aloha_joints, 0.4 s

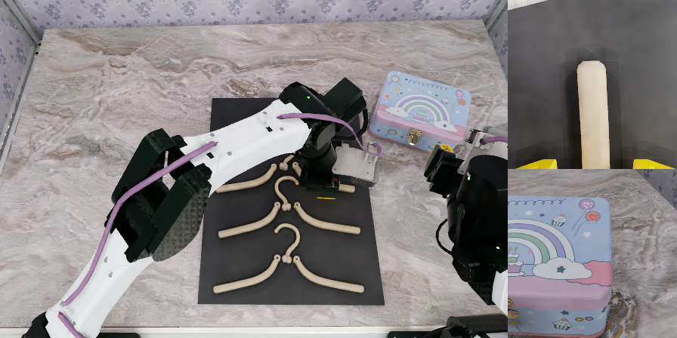R joints 4 58 14 19 23 10, 307 -349 124, 85 -34 -40, -36 -93 2, 53. L joints -50 143 122 -56 17 52, 306 -138 24, -9 -36 -93, -97 24 0, 31. Camera 1 -1 704, 44 2 -90, 0 -100 -2
[-0.872, 2.490, 2.135, -0.972, 0.299, 0.904, 0.33, 0.067, 1.015, 0.246, 0.331, 0.400, 0.169, 0.57]

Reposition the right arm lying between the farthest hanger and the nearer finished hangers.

[-0.851, 2.130, 1.964, -1.043, 0.246, 0.844, 0.35, 0.067, 1.015, 0.246, 0.331, 0.400, 0.169, 0.57]
